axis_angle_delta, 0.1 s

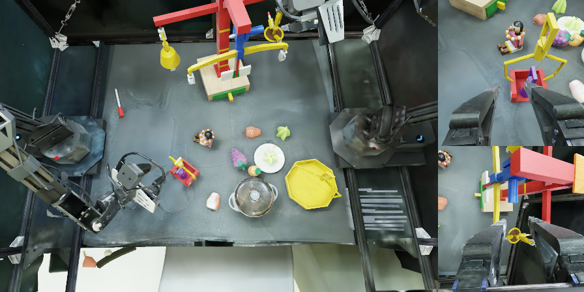R 136 -140 412, 29 56 -78, 83 26 50, 27. L -104 162 106, 65 -57 -50, -64 -77 5, 31. Camera -257 -3 828, 29 0 -96, -2 -100 0

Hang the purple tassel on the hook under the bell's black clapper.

right position: 0.0 0.0 0.0; rotation: -0.72 -0.14 0.68 0.1; gripper: 2.8
left position: -2.6 -0.5 -0.8; rotation: -0.65 -0.76 0.07 6.0; gripper: 3.2
